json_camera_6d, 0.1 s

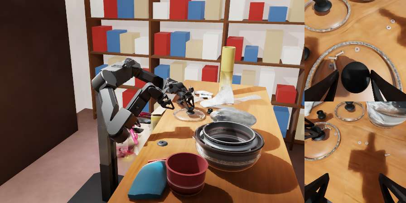R 112 23 1678, 73 58 37, 19 34 -92, 84. L 262 39 1898, 48 84 -27, -75 23 -62, 53. Base. Camera 758, 0 -94 -34
{"right": {"position": [0.112, 0.023, 1.678], "rotation": [0.658, -0.741, -0.135, 0.194, 0.340, -0.920], "gripper": 0.084}, "left": {"position": [0.262, 0.039, 1.898], "rotation": [0.459, -0.499, -0.735, -0.750, 0.226, -0.622], "gripper": 0.053}, "base": [0.000, 0.000, 0.000]}

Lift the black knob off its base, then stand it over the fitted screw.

{"right": {"position": [0.112, 0.023, 1.678], "rotation": [0.657, -0.741, -0.135, 0.194, 0.339, -0.921], "gripper": 0.085}, "left": {"position": [0.262, 0.039, 1.898], "rotation": [0.459, -0.499, -0.735, -0.750, 0.226, -0.622], "gripper": 0.042}, "base": [0.000, 0.000, 0.000]}
